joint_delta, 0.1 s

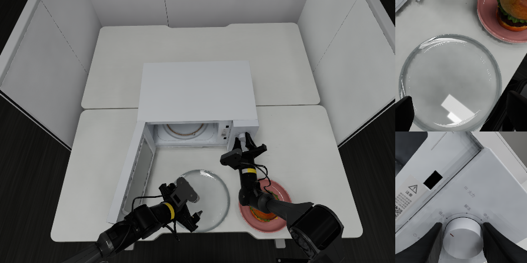R joints 37 109 -45 42 -62 -65, 445 -145 190, 99 -1 -11, 7 -72 69, 38. L joints -50 71 -47 3 31 3, 217 53 204, 35 -46 -82, -80 -61 0, 89. Camera 58 17 995, 46 1 -89, -2 -100 -2

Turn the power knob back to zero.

R494502506492502824497 L500500500500500500501
